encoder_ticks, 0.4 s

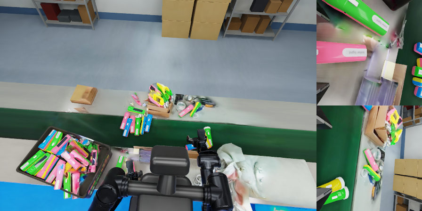R joints 12 -9 1 -123 -4 55 5, 464 -224 171, 81 12 -58, 16 -99 2, 107. L joints 45 24 -13 -124 47 30 46, 186 227 25, 48 15 -87, 28 -96 -1, 107. Camera -122 34 1388, 57 3 -82, 8 -100 2
2180,1947,2065,645,1998,2671,2104,107,2556,2323,1904,641,2587,2385,2569,107

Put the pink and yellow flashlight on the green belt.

2180,1947,2065,645,1998,2671,2104,107,2559,2326,1906,641,2590,2379,2560,56
